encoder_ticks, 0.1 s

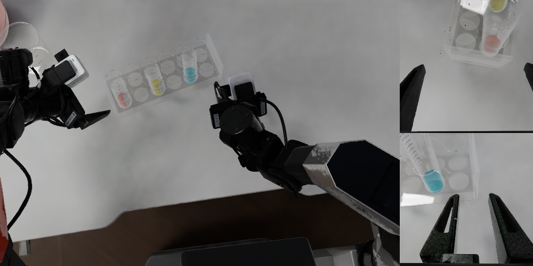R joints 47 113 -45 -41 -34 19, 375 -63 78, 89 15 -43, 16 -99 0, 29. L joints -3 111 -70 17 -41 50, 387 200 97, 33 -68 -66, -90 -43 -2, 95. Camera 57 34 937, 25 -4 -97, -14 -99 0
2586,3337,1537,1581,1665,2263,29,2014,3310,1252,2244,1577,2616,95

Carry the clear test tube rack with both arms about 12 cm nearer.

2547,3368,1562,1496,1733,2216,29,1998,3382,1138,2378,1571,2716,95
